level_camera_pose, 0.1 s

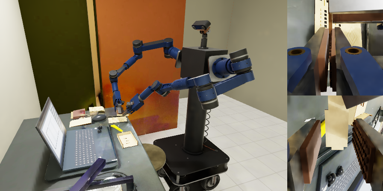R -175 569 1193, 21 50 -84, 32 -85 -42, 27. L -134 568 1185, -64 73 26, -21 -49 85, 2. Camera 641, 0 34 94, 100 0 0
R456642548521550416532415458027 L466642546436573526479451585002

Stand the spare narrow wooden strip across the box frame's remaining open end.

R456642549521550416532415458034 L467642544437574524478453586000
